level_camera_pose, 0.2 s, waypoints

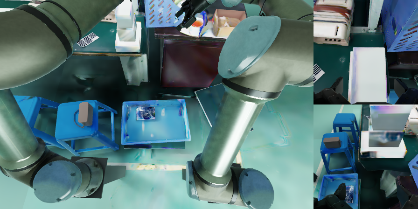R 115 549 678, -64 77 0, 0 0 100, 88. L -156 475 730, -1 94 34, 100 1 0, 88. Camera 1522, 2 92 38, 100 -2 0
R529637420436577500500500600088 L461619432499594534600501500088

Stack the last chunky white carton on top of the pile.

R529637420435576500500500600088 L461618432500594534600500499088
